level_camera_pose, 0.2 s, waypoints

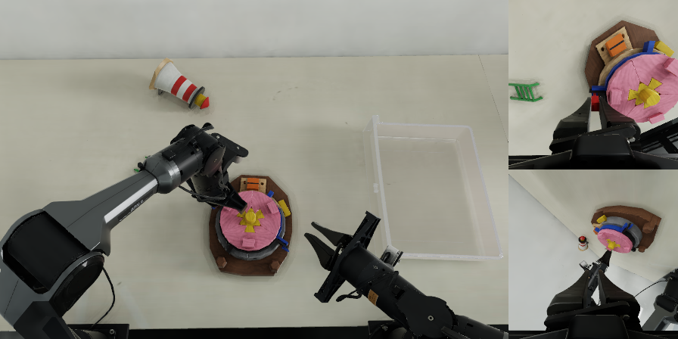R 108 644 175, -60 41 69, -49 49 -72, 15. L -84 748 278, 0 100 -1, 82 -1 -57, 11. Camera 834, 0 91 42, 100 0 0
R527661294440541569451549428015 L479687320500600499582499443011

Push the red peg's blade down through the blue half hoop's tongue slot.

R527661294440541569451548428015 L479689320500600499583500444000
